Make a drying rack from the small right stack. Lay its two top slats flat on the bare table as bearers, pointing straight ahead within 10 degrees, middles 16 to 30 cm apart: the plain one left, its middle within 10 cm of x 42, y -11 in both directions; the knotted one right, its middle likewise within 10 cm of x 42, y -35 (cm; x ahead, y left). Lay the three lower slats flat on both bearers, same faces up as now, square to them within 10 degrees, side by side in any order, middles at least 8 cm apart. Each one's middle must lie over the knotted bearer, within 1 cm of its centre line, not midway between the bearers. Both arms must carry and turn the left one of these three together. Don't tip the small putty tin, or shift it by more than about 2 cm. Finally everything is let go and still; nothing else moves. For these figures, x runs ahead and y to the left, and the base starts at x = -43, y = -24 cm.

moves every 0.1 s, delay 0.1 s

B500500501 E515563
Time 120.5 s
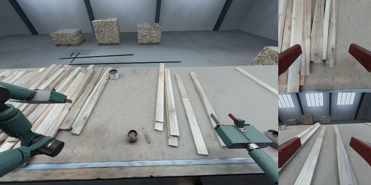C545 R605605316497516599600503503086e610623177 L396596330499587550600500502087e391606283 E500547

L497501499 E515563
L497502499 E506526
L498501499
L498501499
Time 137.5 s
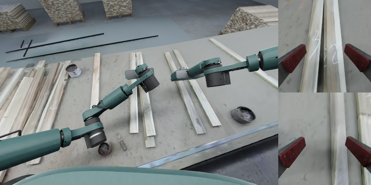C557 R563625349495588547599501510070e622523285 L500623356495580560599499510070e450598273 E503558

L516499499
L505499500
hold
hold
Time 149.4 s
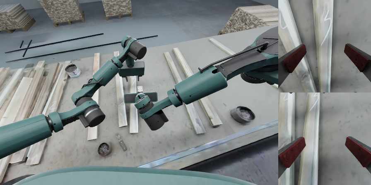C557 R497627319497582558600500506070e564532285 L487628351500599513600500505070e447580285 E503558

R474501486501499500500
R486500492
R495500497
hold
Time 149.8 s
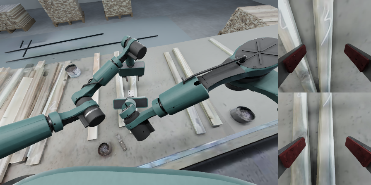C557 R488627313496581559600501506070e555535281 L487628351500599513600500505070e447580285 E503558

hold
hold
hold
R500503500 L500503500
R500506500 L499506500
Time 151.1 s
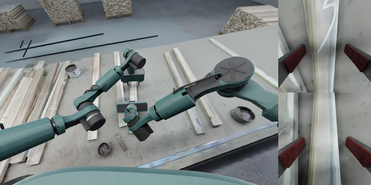C557 R489641314497581558600500506070e553544281 L487641351500599513600499505070e446586283 E503558

R500504500500500500460 L500504500500500500460
R500501500500500500460 L500501500499500500460
R499500500500500500460 L500500500500500500460
R499500500500500500460 L500499500500500500460
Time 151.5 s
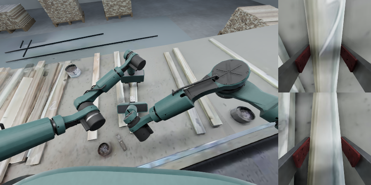C557 R489643314497581559600500505049e552545281 L487643351500599512600500505049e446587283 E503558

R500500500500500500460 L500500500500499500460
R500500500500500500460 L500500500500499500460
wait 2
R500496499 L500495500
R500491500 L500491500
R501484500 L500485500
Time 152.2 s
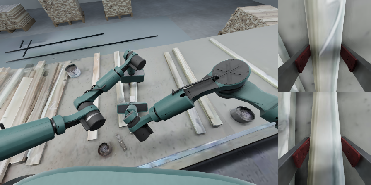C557 R489642314497581558600500505049e553544281 L487642350499599512600500505049e446586283 E503558

R502479499500498500490 L500479500500498500490
R505480498500495500490 L499480498500495500490
R508484497500493500490 L499483496500493500490
R513491496500489500490 L498491494500489500490
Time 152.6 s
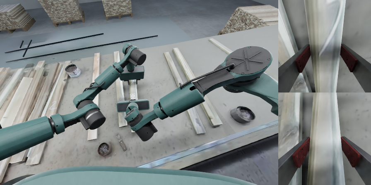C557 R490634313494581558599500510049e557538283 L486635349499599512600500510049e447584283 E503558

R516497496500486500490 L498497493501486500490
R519499497500483500490 L498500491501483500490
R521499498500481500490 L497500489500481500490
R523500500500478500490 L496500488500479500490
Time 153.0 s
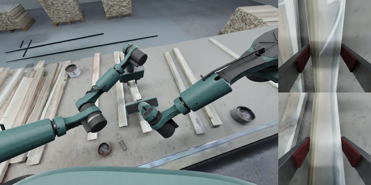C557 R497633312481581555595500532049e569532287 L485633346496599512595500532049e449586281 E503558

R524500503500477500490 L496500488500477500490
R524500507500475500490 L496501488500475499490
R523500510500475500490 L496500488500475499490
R520500513500474500490 L495500489499474500490
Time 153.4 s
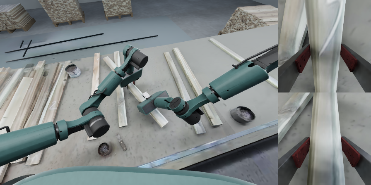C557 R506633313462581545577500564049e589528291 L483633342492599510577500564049e452589277 E503558

R518499517500474500490 L494500489499473500490
R514499520500473500490 L493500490500473500490
R511500522500473500490 L493500490500473500490
R507500522500475500490 L493500491500475500490
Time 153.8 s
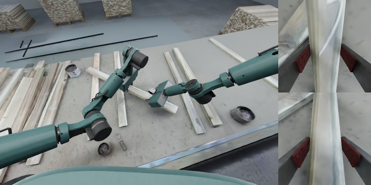C557 R513633320448581526545500589049e603525290 L480633337489599505546500589049e454590274 E503558

R503499523500476500490 L493500492500476500490
R499500522500477500490 L492500492500477500490
R496500521500479500490 L492500493500479500490
R493501518500482500490 L492500494500482500490
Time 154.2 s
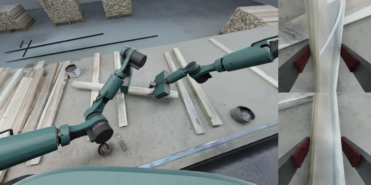C557 R514633329442581509515500599049e600525290 L477633334488599502515500599049e456590272 E503558

R492501516500484500490 L493500495500484500490
R493503512499487500490 L494503496500488500490e495506501
R493506510500489500490 L495505497500490500490e494507501
R494509506500493500490 L497509497500494500490
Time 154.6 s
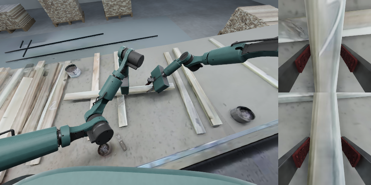C557 R511633336442581494490500599049e592533292 L474634332488599499490500600049e456591271 E503558

R496510504500496500490 L498510498500497500490
R498510501 L499510499
R499510500 L500509500
R500506500 L500506500
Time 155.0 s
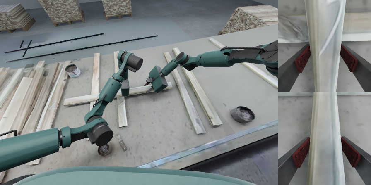C557 R509637338442581490483500599049e588540293 L473637331488599498483500599049e455594270 E503558

R500503500 L500503500
hold
hold
hold
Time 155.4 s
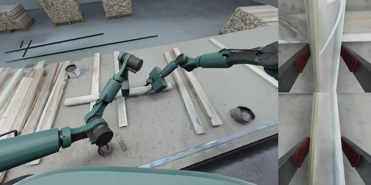C557 R509639338442581490483500599049e588542293 L473639331488599498483500599049e455594270 E503558

hold
R500500500500500500522 L500500500500500500522
R500500500500500500522 L500500500500500500522
R499495500500500500517 L500495500500500500517
R500490501 L499490500
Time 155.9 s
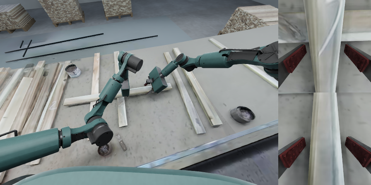C557 R509639338442581490483500599070e588541293 L473639332488599499484499599070e455594270 E503558

R500482501 L500479500
R500475500 L500471500
R505473502500503500500 L494464503500502501500
R509474504500505500500 L487461504500505502500
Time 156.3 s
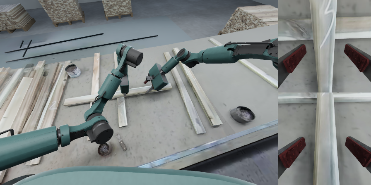C557 R509631337442581490484500599070e589535292 L473629332488599499485499599070e455590272 E503558

R520482508500510501500 L473462509500511504500e484489521
R528489511500515502500 L461466514500515506500e476493524
R540495515500521502500 L447477519500520508500
R547499517500525502500 L438485521501524509500
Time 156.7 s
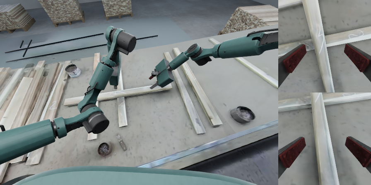C557 R518624341439580501502501600070e599526290 L460614336481598502505499600070e448587280 E503558

R555499521501529503500 L429494523503526510500
R559499522501532503500 L425499525504528511500
R565499523501534503500 L423502525504529511500
R567499523502535503500 L423501525505529510500
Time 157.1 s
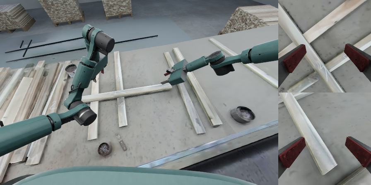C557 R542624350443577528545500590070e619522285 L431612346470594516546499589070e427594287 E503558

R567500524502535503500 L428501524507526508500
R565501522502535503500 L433501522507525507500
R563501521502533502500 L444501518506521506500
R559501519502530501500e528519489 L453501514505517504500e457511487
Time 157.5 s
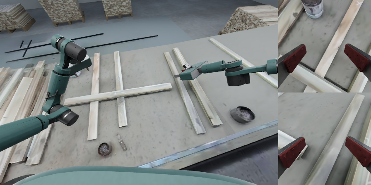C557 R569623361462574556583500555070e640528279 L402612356470588538578499563070e400602286 E503558

R550500517502526501500 L468501509503511503500e474508489
R544500514503522500500 L479501505502506502500
R533500511502517500500 L492501502501503500500
R525501508501513500500 L497500500
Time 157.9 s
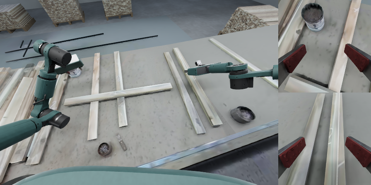C557 R590623368485571568598500522070e648534276 L391612360474585546587500550070e389605282 E503558

R514500505501507500500
R506500502500503500500
R502500500
hold
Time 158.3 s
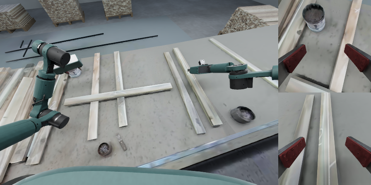C557 R595623369491571570599500512070e648535276 L390612360474585546587500550070e388605282 E503558

hold
hold
R501503500
R501506500
R502512500
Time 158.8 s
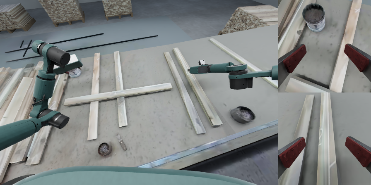C557 R595624370491571570599500512070e648536276 L390612360474585546587500550070e388605282 E503558

R503517500
R502521499
R500523499
R500522500
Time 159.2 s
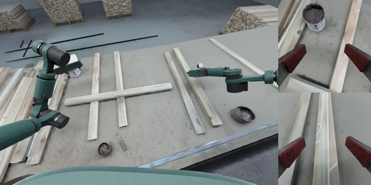C557 R596631369491571570599500512070e649541277 L390612360474585546587500550070e388605282 E503558

R500519500
R500513500
R500509499
R500504500500500500460
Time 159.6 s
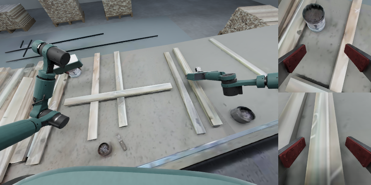C557 R597638369492571570599500512070e648546278 L390612360474585546587500550070e388605282 E503558

R500501500500500500460
R500500500500500500460
R500500500500500500460
R500500500500500500460
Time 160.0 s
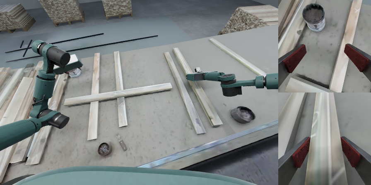C557 R596639369491571570599500512049e648547278 L390612360474585546587500550070e388605282 E503558

R500500500500500500460
R500496500
R500491500
R498485499
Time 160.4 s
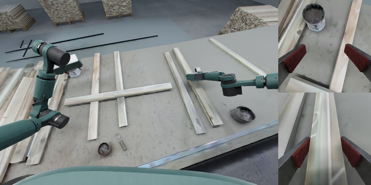C557 R596638369492571570599500512049e648546278 L390612360474585546587500550070e388605282 E503558

R495479498501498500490
R487480495501495500490
R480484491500493500490
R469491486500489500490
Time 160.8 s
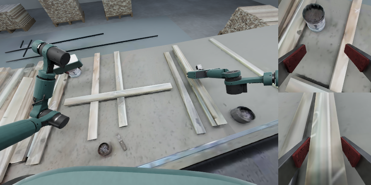C557 R593631368489571570599500516049e649541277 L390612360474585546587500550070e388605282 E503558

R461496483500486500490
R453499479500483500490
R447500476500481500490
R439500473500479500490
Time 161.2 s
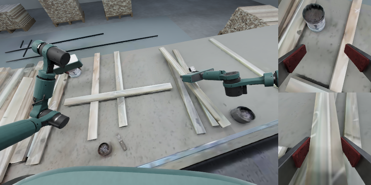C557 R576629360474571565593500537049e647539278 L390612360474585546587500550070e388605282 E503558

R434500471500477500490
R430499468500475500490
R428499466500474500490
R425499465500474500490
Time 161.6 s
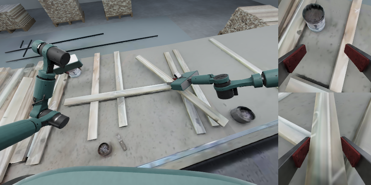C557 R547629346453571552574500567049e638539283 L390612360474585546587500550070e388605282 E503558

R424499465500473501490
R425500465500473501490
R426500465500474500490
R428499466500475500490
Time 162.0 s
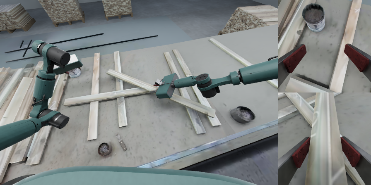C557 R515629331436571529542501591049e621538290 L390612360474585546587500550070e388605282 E503558

R431499468500476500490
R437500471500478500490
R442500472500479500490
R450504476500482500490
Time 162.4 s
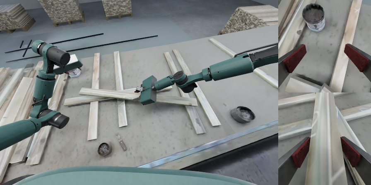C557 R488629318429571506509501600049e597537293 L390612360474585546587500550070e388605282 E503558

R455507478500484500490
R465510483500487500490
R472512485500490500490
R483513491500494500490
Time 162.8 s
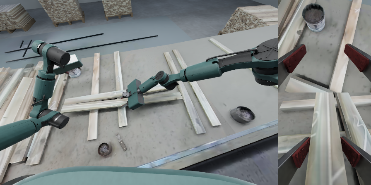C557 R472632310430571491488501599049e580541292 L390612360474585546587500550070e388605282 E503558

R491514496500497500490
R496512498
R499509499
R500505499
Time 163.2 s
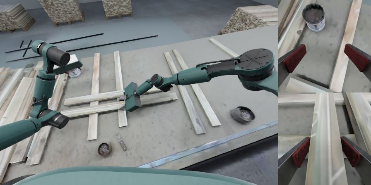C557 R468637308430571488483500599049e575546291 L390612360474585546587500550070e388605282 E503558

R500502500
hold
hold
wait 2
R499500500500500500522
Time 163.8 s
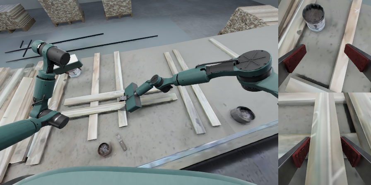C557 R468639308430571487483501599049e575547292 L390612360474585546587500550070e388605282 E503558

R500500500500500500522
R500496500500500500517
R500491500
R500484500
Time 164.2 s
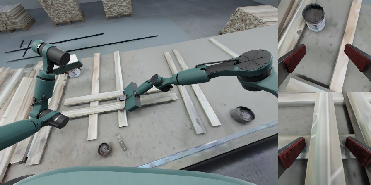C557 R467637308430571488483500599070e575546291 L390612360474585546587500550070e388605282 E503558

R500479500
R504479502500502500500
R509481504500503500500
R520489510500507500500
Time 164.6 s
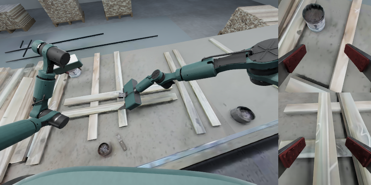C557 R468629308430570488484501599070e577540291 L390612360474585546587500550070e388605282 E503558

R528496515500510500500
R540500520500514499500
R547500523500517499500
R557499528500521500500
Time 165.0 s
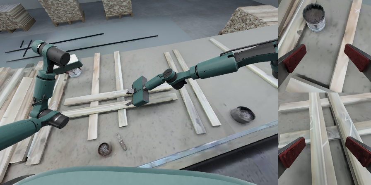C557 R482627315430571500501500600070e591535292 L390612360474585546587500550070e388605282 E503558

R563500530500523500500
R570500534500525500500
R574500535500526500500
R579501537500528500500
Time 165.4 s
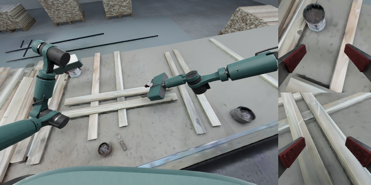C557 R509627329434571525535500594070e614535291 L390612360474585546587500550070e388605282 E503558

R581500537500529500500
R581500537499529500500
R581500537499528500500
R578500535500527499500
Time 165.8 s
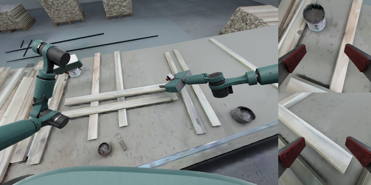C557 R543627345450571549571500571070e636537284 L390612360474585546587500550070e388605282 E503558

R576501534500527499500
R569501531500524500500
R564500528500522500500
R556500525500520500500
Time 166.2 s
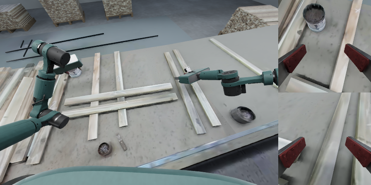C557 R573627359472572564592500540070e645537278 L390612360474585546587500550070e388605282 E503558

R549500522500518500500
R538500517500513500500
R530500513500510500500
R518500508500507500500
